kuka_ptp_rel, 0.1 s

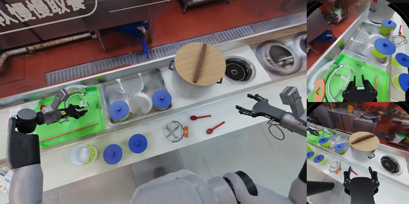R joints -64 46 106 -122 47 59 71, 262 -433 264, 76 30 -57, 38 -92 3, 70. L joints -69 60 66 -68 -30 24 -73, 534 304 63, 25 -56 -79, -91 -41 1, 24. Camera 187 4 845, 32 -11 -94, -31 -95 0

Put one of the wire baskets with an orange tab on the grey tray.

L: PTP_REL {A1 0.13, A2 -0.05, A3 0.05, A4 0.05, A5 -0.08, A6 -0.13, A7 0.24}
L: GRIP(24.0)
